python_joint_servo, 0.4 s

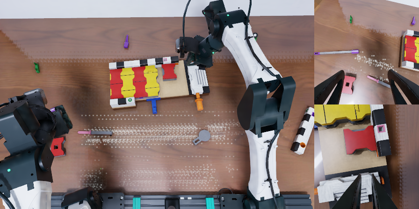R joints 13 141 132 -72 -26 -73, 482 -69 97, 4 46 -89, 100 -4 2, 16. L joints 18 50 47 -42 -1 0, 247 344 213, 67 26 -70, 36 -93 -1, 67. Camera 54 30 794, 35 2 -93, 0 -100 -2
right.servo_j([0.233, 2.459, 2.302, -1.261, -0.462, -1.282])
right.gripper.move(0.016)
left.servo_j([0.323, 0.873, 0.814, -0.741, -0.013, -0.006])
left.gripper.move(0.067)

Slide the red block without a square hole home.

right.servo_j([0.268, 2.557, 2.394, -1.299, -0.517, -1.361])
right.gripper.move(0.015)
left.servo_j([0.311, 0.834, 0.787, -0.735, 0.001, 0.002])
left.gripper.move(0.068)
